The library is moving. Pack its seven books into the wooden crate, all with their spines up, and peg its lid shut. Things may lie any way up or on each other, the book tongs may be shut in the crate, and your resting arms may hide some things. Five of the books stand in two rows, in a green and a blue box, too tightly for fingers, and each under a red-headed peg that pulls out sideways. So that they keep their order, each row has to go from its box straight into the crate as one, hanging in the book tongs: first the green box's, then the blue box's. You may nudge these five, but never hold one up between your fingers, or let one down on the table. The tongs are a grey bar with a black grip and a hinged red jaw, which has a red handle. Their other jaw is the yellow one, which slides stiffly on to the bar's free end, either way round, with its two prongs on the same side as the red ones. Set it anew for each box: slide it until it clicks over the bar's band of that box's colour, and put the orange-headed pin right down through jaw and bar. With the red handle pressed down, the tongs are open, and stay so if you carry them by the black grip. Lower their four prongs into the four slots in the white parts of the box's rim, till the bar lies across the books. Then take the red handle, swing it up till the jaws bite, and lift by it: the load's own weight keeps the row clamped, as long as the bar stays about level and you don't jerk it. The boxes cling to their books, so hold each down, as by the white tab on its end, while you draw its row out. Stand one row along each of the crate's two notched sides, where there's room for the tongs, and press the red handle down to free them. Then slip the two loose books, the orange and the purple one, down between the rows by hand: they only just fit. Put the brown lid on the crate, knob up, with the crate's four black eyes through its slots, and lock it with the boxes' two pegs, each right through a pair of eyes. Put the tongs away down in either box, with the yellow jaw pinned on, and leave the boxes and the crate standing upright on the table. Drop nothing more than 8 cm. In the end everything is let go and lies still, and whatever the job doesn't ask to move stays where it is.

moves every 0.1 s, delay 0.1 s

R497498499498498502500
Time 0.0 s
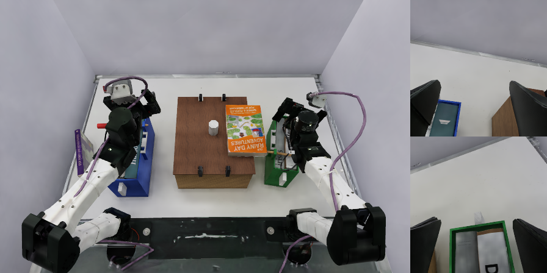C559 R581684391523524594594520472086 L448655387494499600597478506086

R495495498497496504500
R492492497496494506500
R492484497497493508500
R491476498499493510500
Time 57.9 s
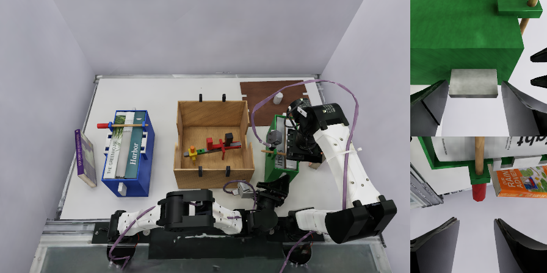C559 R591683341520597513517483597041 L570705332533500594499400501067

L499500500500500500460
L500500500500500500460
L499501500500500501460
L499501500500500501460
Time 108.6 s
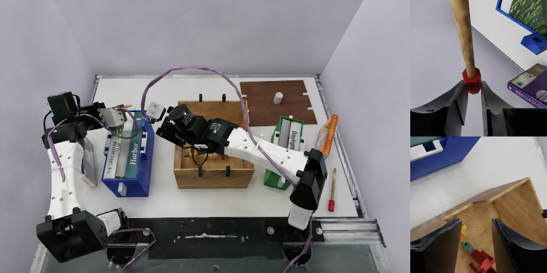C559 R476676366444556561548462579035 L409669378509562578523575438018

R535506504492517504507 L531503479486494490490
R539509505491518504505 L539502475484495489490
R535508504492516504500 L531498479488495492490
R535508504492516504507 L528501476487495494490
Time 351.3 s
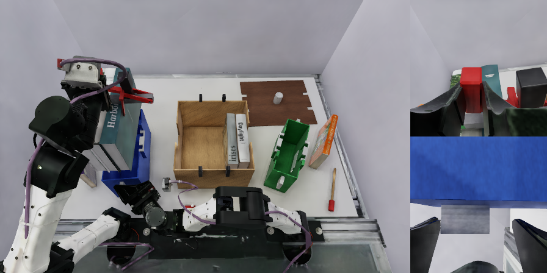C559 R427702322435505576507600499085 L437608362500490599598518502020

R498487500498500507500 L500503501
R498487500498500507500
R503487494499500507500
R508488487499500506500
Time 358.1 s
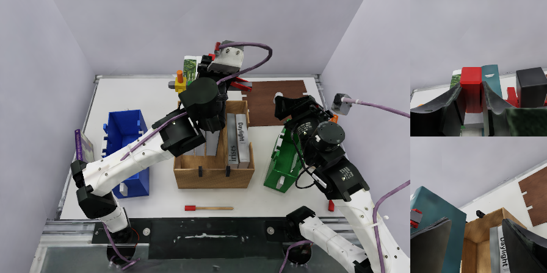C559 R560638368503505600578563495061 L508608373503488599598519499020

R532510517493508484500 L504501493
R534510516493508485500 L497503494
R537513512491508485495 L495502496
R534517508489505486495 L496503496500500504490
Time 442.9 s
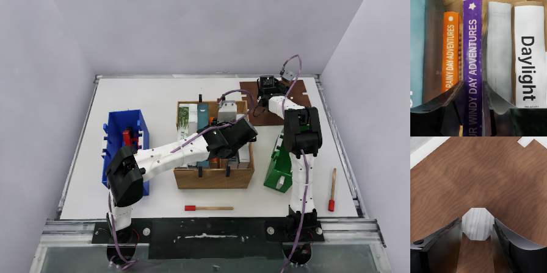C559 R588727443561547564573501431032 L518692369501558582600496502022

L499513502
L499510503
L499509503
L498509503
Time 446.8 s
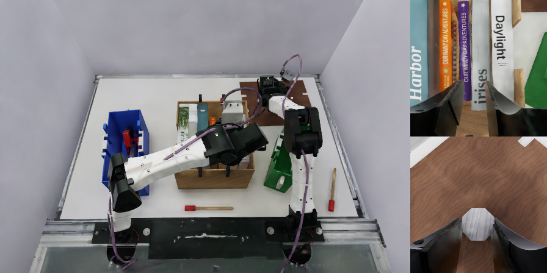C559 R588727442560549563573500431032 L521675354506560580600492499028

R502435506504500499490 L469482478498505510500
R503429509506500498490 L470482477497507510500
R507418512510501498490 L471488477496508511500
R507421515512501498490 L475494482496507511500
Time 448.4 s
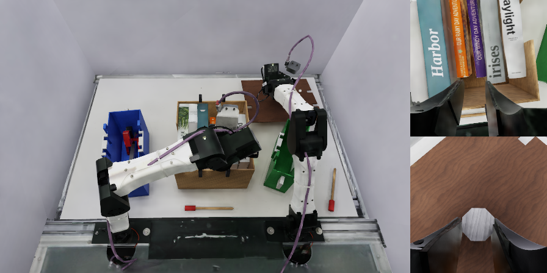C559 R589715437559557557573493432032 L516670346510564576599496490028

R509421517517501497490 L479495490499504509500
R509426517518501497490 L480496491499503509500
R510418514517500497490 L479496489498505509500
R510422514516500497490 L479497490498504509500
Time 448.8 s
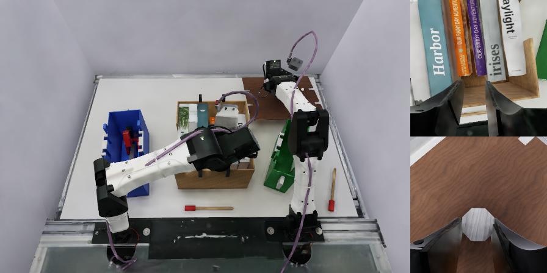C559 R589711437558557557573494432032 L515669345511565575599496488028

R510423514517500497490 L481497491498504508500
R509426515518501496490 L483498493499502507500
R510417512517500496490 L483499492498504508500
R510422512516500496490 L484500492498503508500
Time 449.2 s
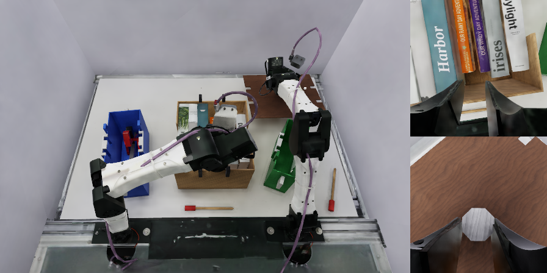C559 R590707437558557558573495432032 L513668344512565575599497486028

R510424513516500496490 L484500492498503508500
R509429514517500496490 L485499493499502507500
R509431513516500495490 L486499494499502507500
R509419507516499495490 L484497491498504507500
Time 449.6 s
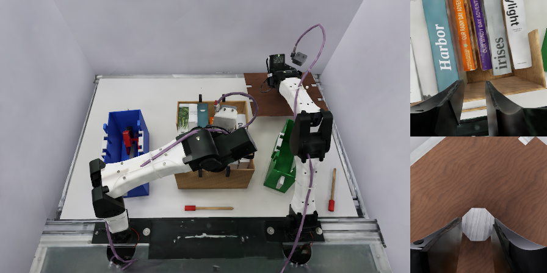C559 R590704437558557558573495432032 L513668344512566574599499485028

R509419508516499496490 L484497492498504507500
R509420509517499496490 L486497493499503506500
R509424512518499496490 L488498495499502505500
R509418507517498496490 L488498494499503505500
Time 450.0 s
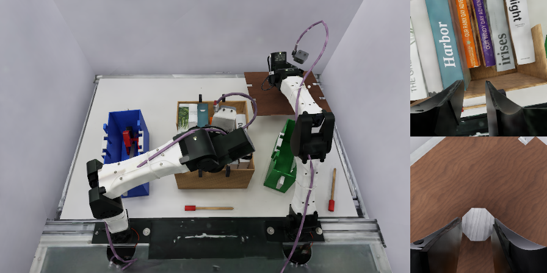C559 R590699436557557559574495433032 L511667342513567573599500483028

R508424507516498496490 L489499494499502505500
R508426507516499496490 L489499494499502505500
R508428510517499495490 L490500495499501505500
R509418506517498495490 L488499494498503505500
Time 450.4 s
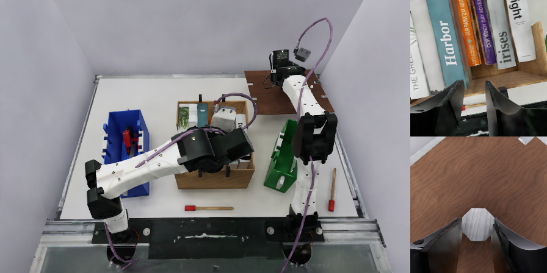C559 R590696435556558559575495434032 L510667342513567573598501482028

R509421507517498495490 L489499495498503505500
R509422507517499496490 L489499495499502505500
R509426509518500496490 L490499496499501504500
R509430509517500496490 L490500496499501504500
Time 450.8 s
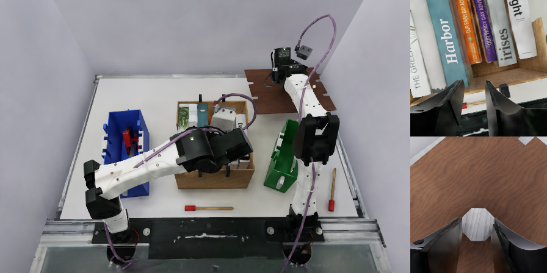C559 R590692434555558560576495435032 L510667341514568572598502480028

R504423501516497496490 L489498495499503505500
R504424501516497496490 L489498495499503505500
R504424503517497496490 L490498496499502504500
R505428507518498495490 L492499497499501503500
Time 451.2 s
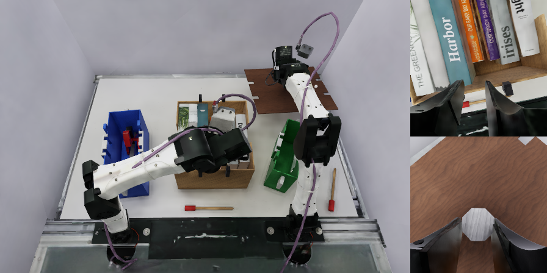C559 R590689432554558561577496436032 L509666340514569571598503478028

R501425501517495495490 L492499495498503504500
R497420494516493496490 L490497494498504504500
R497422494516493496490 L491497494498504504500
R499427495516495496490 L491496495499503503500
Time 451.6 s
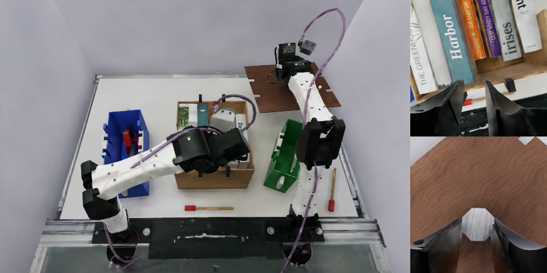C559 R589682430551557565579498439032 L508666339514570570597504476028

R493432493515493495490 L491496495499504503500
R483438489512489495490 L490496494498505503500
R474437484511485495490 L489496493498506504500
R477436489513487496490 L490497493498505504500
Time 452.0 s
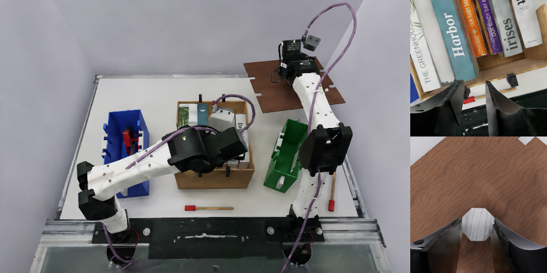C559 R585675425547556568583498445032 L506664338517571569596504472028

R474433489514486497490 L489499494498505505500
R473434489514486497490 L489500493497505505500
R469438486512485496490 L489500493497506505500
R473444489512487496490 L489500494498505504500
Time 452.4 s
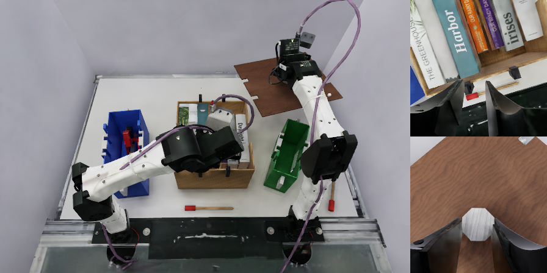C559 R576667420537555575589500455032 L505663336519572567595505468028

R471444489513486497490 L489500494498505504500
R470444489513486497490 L489501494498505505500
R466444486513484497490 L489501494497506505500
R471447490514486497490 L490502495497505505500
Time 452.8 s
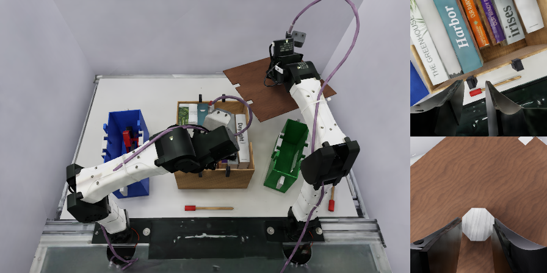C559 R566663415527556578595500467032 L503662335521573565593506463028

R469446489514485498490 L489502494497505505500
R469447489515484499490 L488501494497506505500
R465448488515482499490 L488502493497506505500
R459449486515479499490 L486502493497507505500
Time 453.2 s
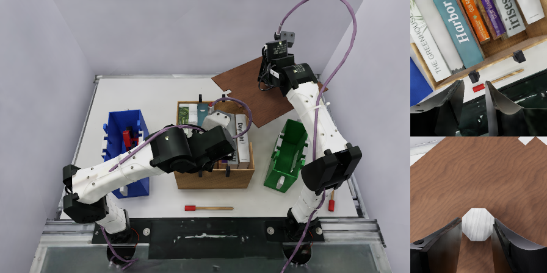C559 R555660409515556581598500481032 L502662333523575562591506458028

R457449485515477500490 L486502492497507505500
R464451488515480500490 L487503493498507505500
R464454488515480501490 L487503493498507504505
R463456487515479501490 L487504492497508505505
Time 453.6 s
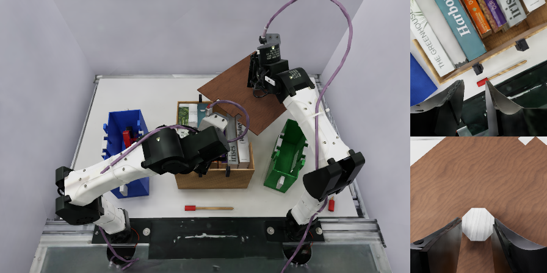C559 R543657403499557582600501501032 L498662330526576559587507452029

R464458488515480501490 L489503493497507504500
R460457486516479501490 L489502492497508504500
R459457485517478502490 L487505491497509505500
R462457487517479503490 L487506491497509505500
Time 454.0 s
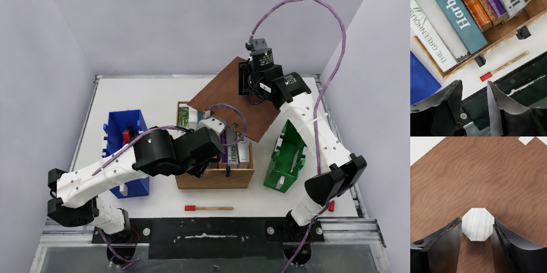C559 R532659395484559579598501519032 L496662328529578555583508445033

R461458486518479504490 L485506489497511505500
R461458486519478505490 L484506488496512505500
R462459486520479506490 L485507488496512505500
R461459485520478507490 L483509485496515505500
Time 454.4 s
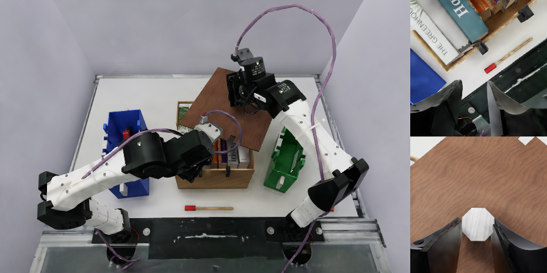C559 R522663386470562573593502537032 L492662324533580550577508437033

R461459485521478508490 L481512482495517506500
R462458486521479509490 L481514481495518506500
R462462484521479509490 L482516480495519505500
R463465483520479510490 L483520479494520506500
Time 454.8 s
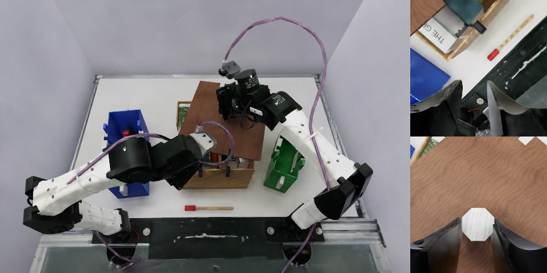C559 R513667376456562565584503554032 L485665319537583542566508425033

R466466486520480510490 L485522480495519506500
R471470492519484510490 L488527482495521505500
R476476498518487510490 L488534482495523505500
R480477503517490509490 L491530487496520504500
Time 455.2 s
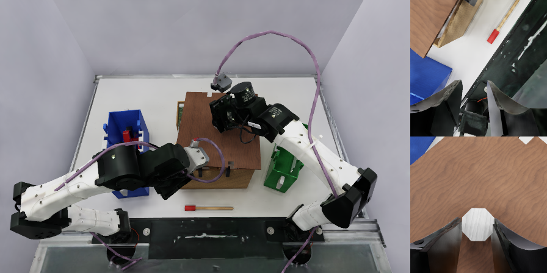C559 R508670369447559561577503564032 L478673312538587530550508414033

R483483505515492508490 L495532488496520502505
R483488505513493507490 L499534491497520500505
R483492505512493506490 L500538492497520500500
R484487505511493505490 L501539493499520499500
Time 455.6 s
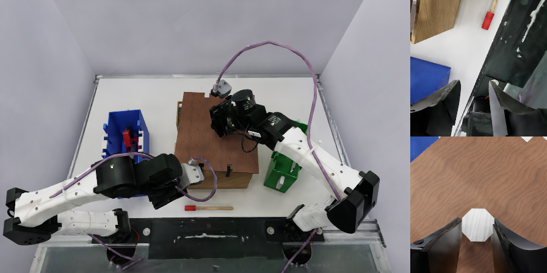C559 R508674369445556562575501566032 L473685308539590520533507406037

R484483506509494505490 L505539496500520496500
R485481506508495505490 L506543497500521495500
R485481506508494505490 L507529499500516495500
R485481506508494505490 L512528501500515495500
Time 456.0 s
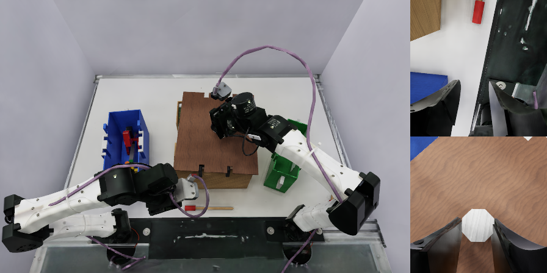C559 R508675369445555563575501566032 L471698306542590513516506402037

R485482506508494505490 L517530502501515494500
R485482507508495505490 L515535503500513495500
R487482508508497505490 L517533504500511496500
R490482509508499505490 L522526506500508495500
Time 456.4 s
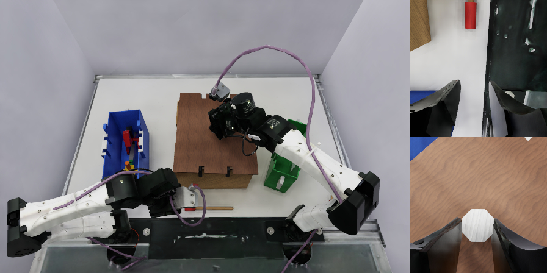C559 R505674367441554560572502570032 L472709307545589508505507400037

R494483510508501504490 L527523508500506495500
R498483510507502504490 L526522507499504496500
R500486509506502503490 L523519507499502497500
R502490507504502501490 L518512505499501497500
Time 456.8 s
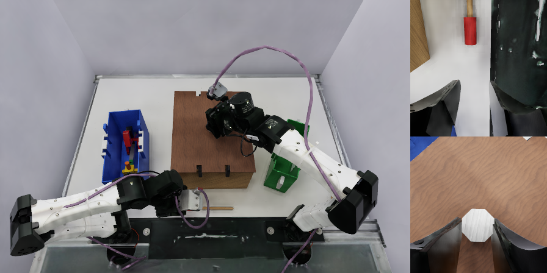C559 R503672369438550560570501571032 L477716308546588507501507400037

R504493505502503501490 L515509504499500497500
R504495503 L514508504499500497500
R503495502 L511511503
R502496500 L509512502
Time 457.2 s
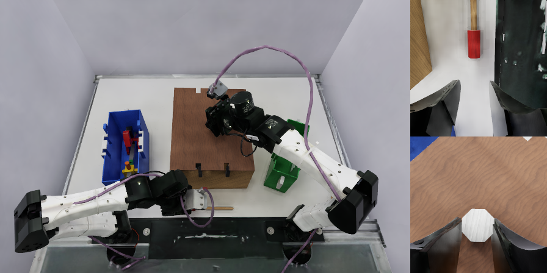C559 R503671370439548562571500570032 L481717310549587508501508400037

R501496500 L509511502
R500496499 L509511502
R500496499 L508511501
R500496499 L506509500
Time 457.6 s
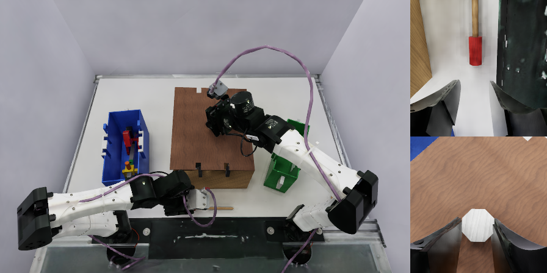C559 R503671370439548563571499570032 L483720311549587508501508400037

R500496499 L505506500
R500497499 L504505500
R500498499 L503505499
L502505499
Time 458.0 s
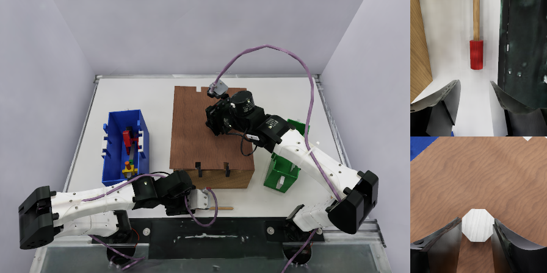C559 R503670370439548563571499570032 L484720311549587508501509400037

L501505498
R501501498 L501504498
R501501498 L500503499
L500501499
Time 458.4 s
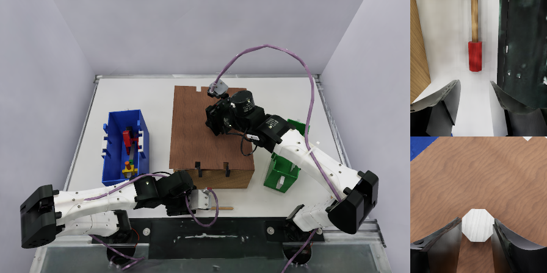C559 R503670370438548563571500570032 L484721310549587506500507400037

hold
hold
hold
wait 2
R501502499499499498490 L503507501500500500496
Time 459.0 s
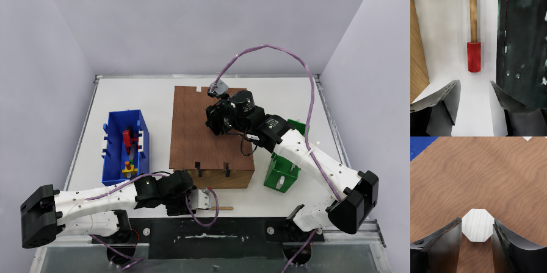C559 R503670370439548563572500570032 L484721310549587506500506400037

R501504499498499497490 L506513502
R501504499498499497490 L508517502
R500504500498499497490 L510515502
R500505500498499496490 L512510503
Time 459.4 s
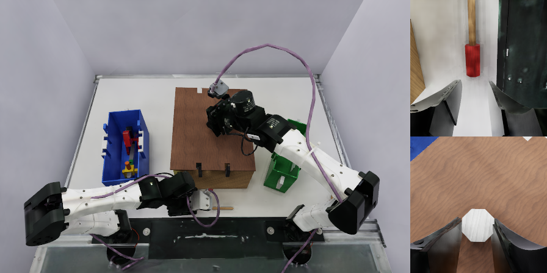C559 R504670369439550562572500570032 L484726311547588505500505400034

R499506501498499496490 L512506502
R499507502498499496490 L509504502
R499509503498499496490 L508504501
R499511503497499495490 L507505501
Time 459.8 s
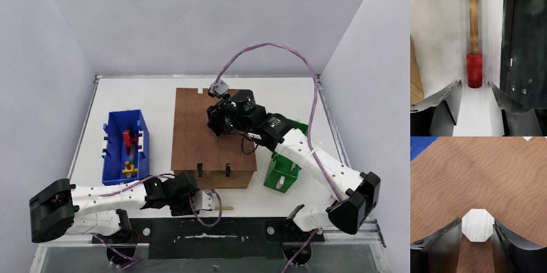C559 R505670368440551562572500570032 L486728311548587506501506400034

R498512503497499495490 L507507501
R498512503497499495490 L506507500
R497513504497499495490 L506504500
R497514504497499496490 L505501500
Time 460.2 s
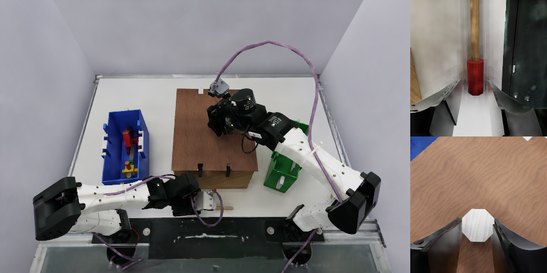C559 R505669368440552561572500570032 L487731312548587505501506400034

R497513504498499496490 L504499499
R497512504498499496490 L503499499
R497511504499499497490 L502499499
R498507503 L502499498
